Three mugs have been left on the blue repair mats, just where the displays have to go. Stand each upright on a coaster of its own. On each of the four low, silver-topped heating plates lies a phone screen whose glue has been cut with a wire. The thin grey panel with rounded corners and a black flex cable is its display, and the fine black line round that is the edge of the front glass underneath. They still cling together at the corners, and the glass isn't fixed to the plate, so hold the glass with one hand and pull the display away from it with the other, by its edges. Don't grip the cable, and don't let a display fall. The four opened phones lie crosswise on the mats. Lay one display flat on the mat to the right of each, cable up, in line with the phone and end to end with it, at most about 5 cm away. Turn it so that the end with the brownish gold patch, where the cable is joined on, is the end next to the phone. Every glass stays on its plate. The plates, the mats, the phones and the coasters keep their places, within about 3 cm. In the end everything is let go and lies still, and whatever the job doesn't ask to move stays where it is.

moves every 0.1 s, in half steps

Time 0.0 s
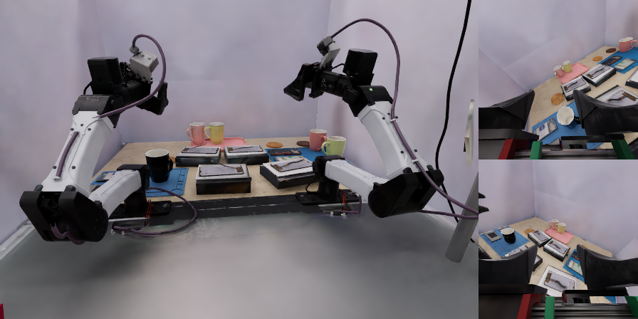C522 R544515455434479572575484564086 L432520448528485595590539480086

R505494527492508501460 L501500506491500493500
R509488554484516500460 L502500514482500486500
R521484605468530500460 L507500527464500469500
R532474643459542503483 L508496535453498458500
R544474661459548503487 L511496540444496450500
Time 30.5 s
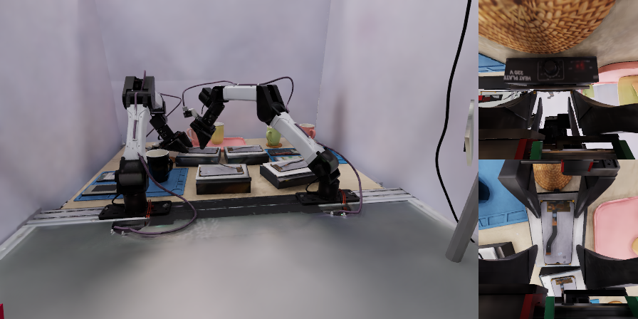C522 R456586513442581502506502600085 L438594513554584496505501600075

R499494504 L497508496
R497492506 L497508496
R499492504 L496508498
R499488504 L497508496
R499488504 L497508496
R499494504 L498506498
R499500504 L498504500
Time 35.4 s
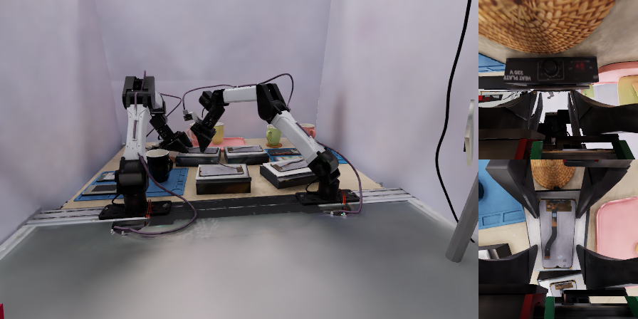C522 R456590513441581502505501600085 L438594513554584496505501600075

R496506503 L498504502
R498506504 L498504502
R498506502 L498504502
R500506502 L498504502
L496504501
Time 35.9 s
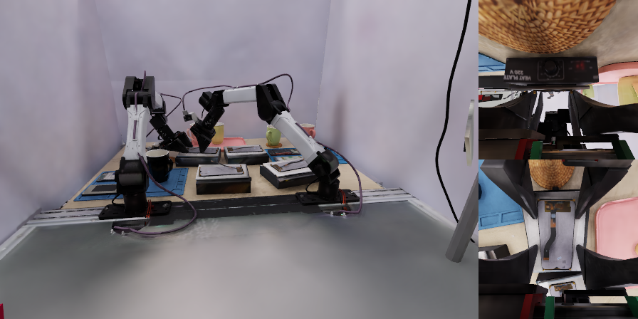C522 R456590514441581503505500600085 L438594513554584496505502600075

L496504501
L496504501
L496504501
L496504501
L496504499
L496504499
R500502498 L496504499
R500504498 L496504499
L496504499
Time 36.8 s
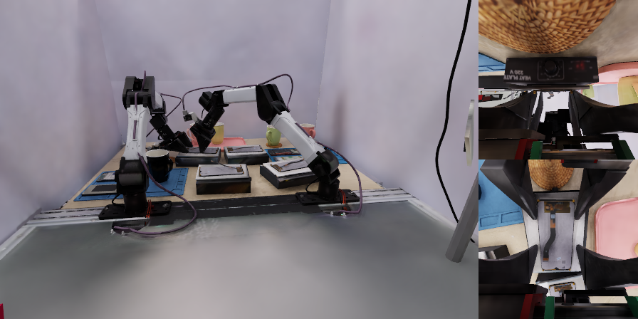C522 R455590514440580503505500600085 L438594513554584496505502600075

R502504498 L496504499
R502504498 L496504499
R504506497 L498504500
R504506497 L498504500
R504506497 L496504499
R504506497 L496504499
R504504497 L496504499
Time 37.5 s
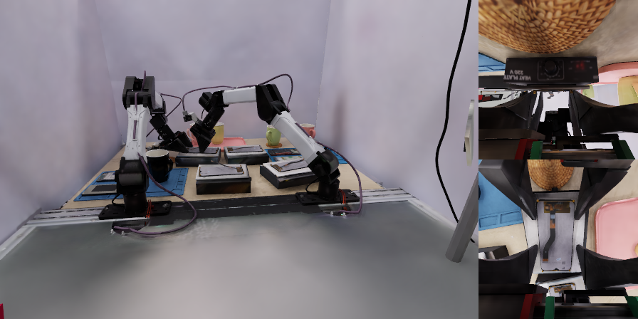C522 R455591514440580503505500600085 L438594513554584496505502600075

L496504499
L496504499
L496504499
R500496498 L498504500
R500496498 L498504500
R500496500 L498504500
R500496500 L496504499
R500496500 L496504499
R500496500 L496504499
R500496500 L496504499
R500494500 L496504499
R500494500 L496504499
R500494500 L498504500
R500494500 L498504500
R500494500 L498504500
R500494500 L496504499
R500494500 L496504499
R500494500 L496504499
R500494500 L496504499
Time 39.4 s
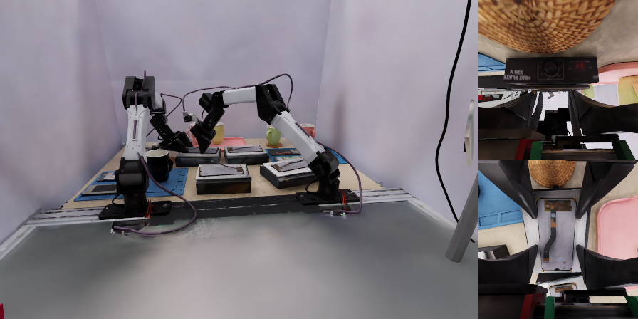C522 R456591514441581503505501600085 L438594513554584496505502600075

R498494502 L496504499
R498494502 L498504500
R498494504 L498504500
R498496502 L498504500
R498496502 L496504499
R498496502 L496504499
R498496504 L496504499
R497496506 L496504499
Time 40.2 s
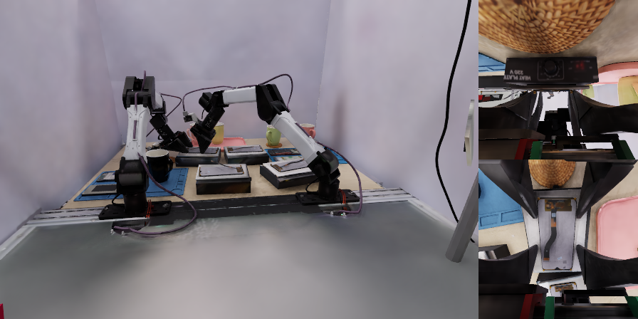C522 R456591514441581502505501600085 L438594513554584496505502600075

R498496504 L496504499
L498504500
R500506500 L498504498
R500506500 L498504498
R500506500 L496504499
R500506498 L496504499
R500506500 L496504499
R500506500 L498504498
R500506500 L498504498
R500504498 L498504498
R500506500 L496504499
R500506500 L496504499
R500506500 L496504499
R500506498 L498504498
R500508498 L498504498
R500508498 L498504498
R502508500 L498504500
R502508500 L496504499
R500508500 L496504499
R500508498 L496504499
R500508498 L498504498
R500508498 L498504498
R500508498 L498504498
R502508500 L498504498
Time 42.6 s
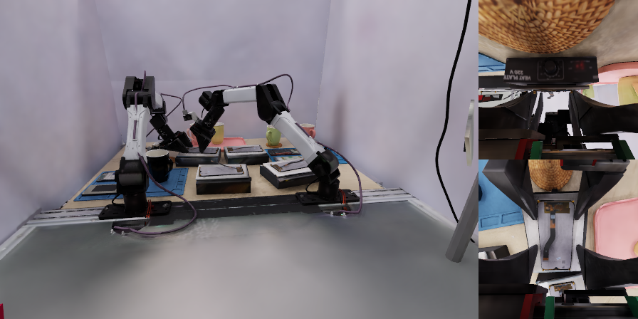C522 R455590514440580503505500600085 L438594513554584496505502600075

R502506498 L496504499
R502506498 L496504499
R500506498 L496504499
L498504500
L498504498
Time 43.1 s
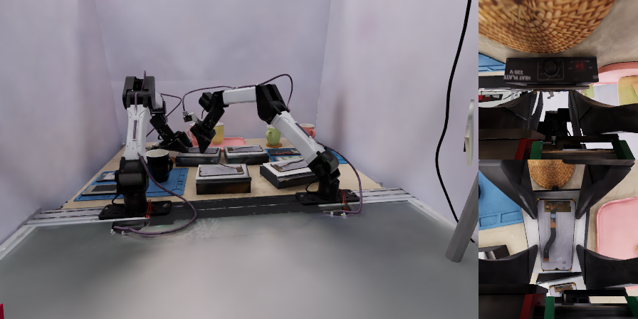C522 R456591514441581503505501600085 L438594513554584496505502600075

L498504498
L496504499
L498504498
L496504498
R500496502 L498504498
R500494502 L496504499
R500494502 L498504498
R498494500 L498504498
R498494500 L498504498
R498494500 L496504498
R500494500 L496504499
R500494500 L498504498
R500494500 L498504498
R498494500 L498504498
R498494500 L496504499
R500494500 L498504498
L498504498
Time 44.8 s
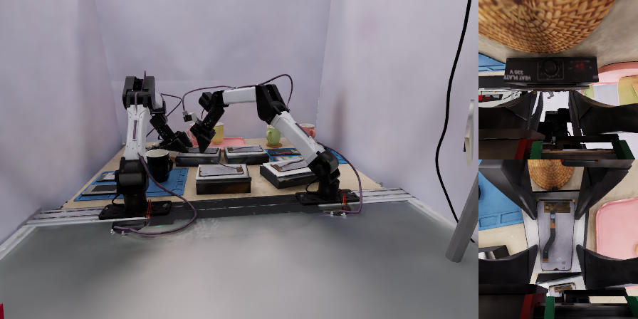C522 R455591514441580503505500600085 L438594513554584496505502600075

L498504498
L496504499
L496504498
L496504499
L498504498
R502500498500500498477 L498504498
R500500498500500498477 L498504498
R502500500500500498482 L498504498
R501498504502500498491 L498504498
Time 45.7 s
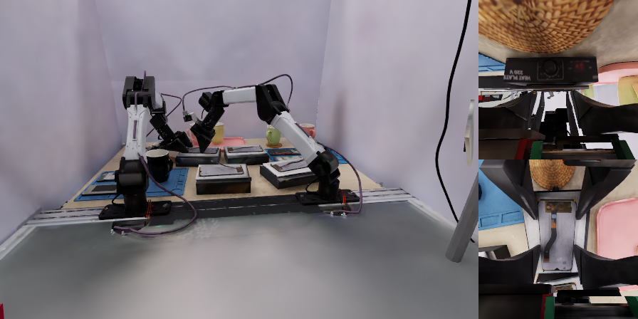C522 R455591514441580502505501600072 L438594514554584496505502600075

R503498504502500498491 L498504498
R502500502502500498490 L496504498
L496504498
L496504498
L498504498
L498504498
L498504498
L498504498
L498504498
L498504498
L496504498
L496504498
L498504498
L498504498
L498504498
R500498502 L498504498
R500496502 L498504498
R500490502 L498504498
R500484500 L496504498
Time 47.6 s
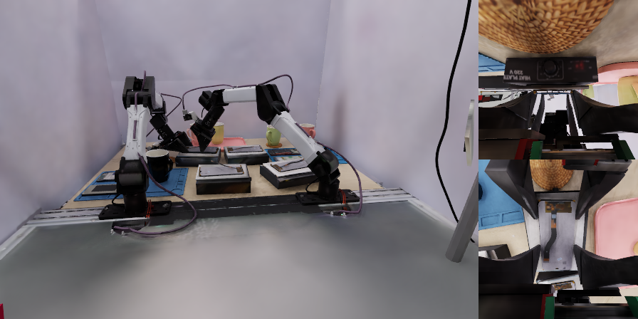C522 R455590514441581503505500600072 L438594514554584496505502600075

R498484498 L496504498
R496484499 L498504498
R504476499 L498504498
R514466498 L498504498
R533442496 L498504498
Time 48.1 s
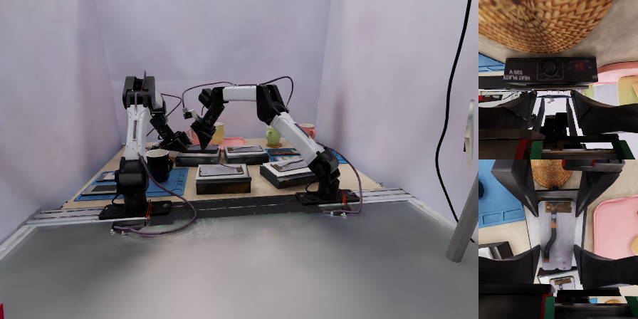C522 R457587514443582503505499600072 L438594514554584496505502600075

R550416490 L498504498
R588400491498498502490 L498500498
R618392493500498502490 L500498500
R650412493498494498490 L500498500498500502514
R668442491497490494490 L498496500498498502512
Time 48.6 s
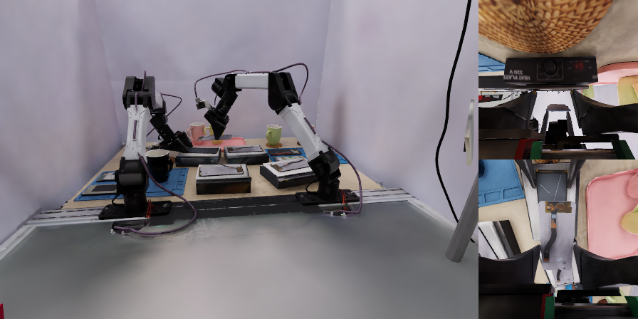C522 R473576515446584505506498600072 L438594514554584496505502600075

R673466490495486491490 L498494502498498502511
R671482486493482489490 L499492504
R668484481491480489490 L501486504
R666482477493480491490 L503482504
R667480475493480491490 L505476505
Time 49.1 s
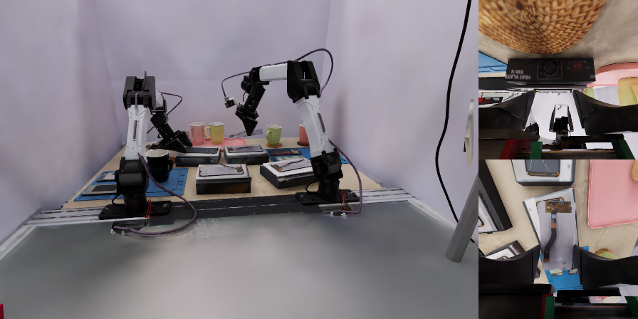C522 R511572519458591503503498600072 L437594514550587495506502600085

R669480471493480491490 L508468503501498492500
R667480473493480491490 L508448501501498492500
R669486473491480489490 L508428499501498490500
R671490472490480487490 L504396499500498488500
R671492470490480485490 L506364497502498482500
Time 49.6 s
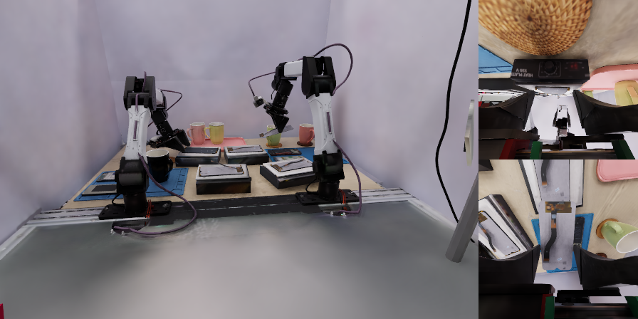C522 R546570521466594500497498600072 L434591515543590494506504600085

R671500470492480485490 L508340487507498477500
R667506473492482487490 L506332472510498473500
R662524478493484493490 L496350437517516494460
R656542482492486497490 L489358410530536514460
R649566485492488503490 L485368385548556534460
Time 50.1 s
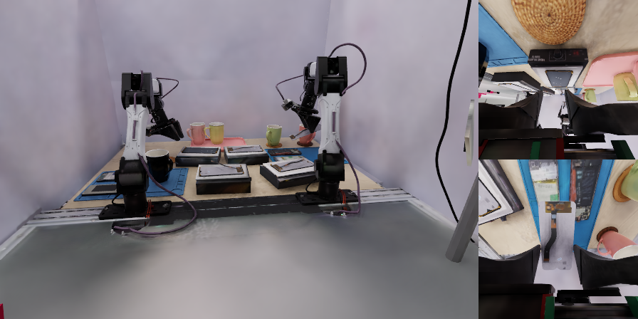C522 R578571522475597501493497600072 L429580512536593492508505600047

R640590490489488505490 L483378367559568544485
R614604492487488508490 L479398368568576551489
R589606497491488509490 L479422380572582556500
R551594496493490509490 L476438392573584558500
R525582495495492507490 L472448402573584560500
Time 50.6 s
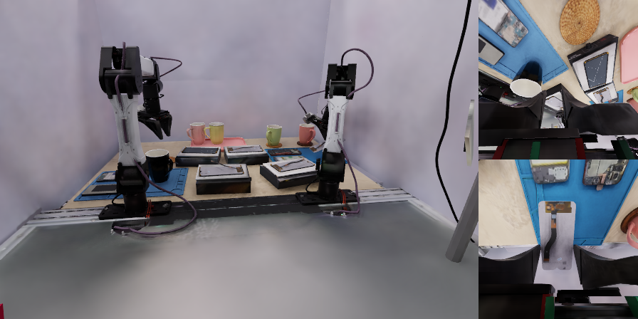C522 R604587523476597497490501600072 L420568481494599512551493586033

R501556492495494507490 L470450405573584562500
R491538489495496509490 L469448409570584563500
R488526486495500509490 L473450414569584561500
R486522482493502509490 L474454418565582563500
R485522478491502511490 L491478432547564542500
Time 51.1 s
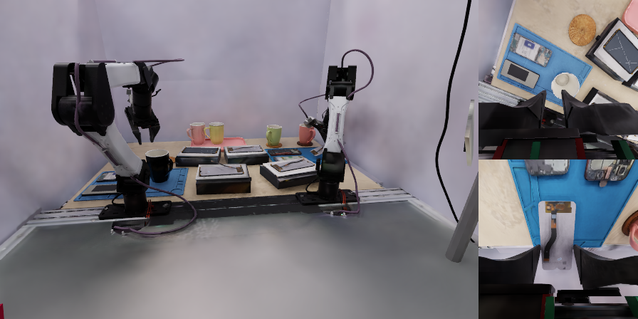C522 R605590525477597498487499599072 L412564460469582548582498558033

R485520478491502511490 L507498446531546524500
R485518478491502511490 L519500478517532506500
R488514484493502509490 L527504497508524497500
R487508488495502507490 L529494508509522491500
R491502493497502506490 L531490510509520489500
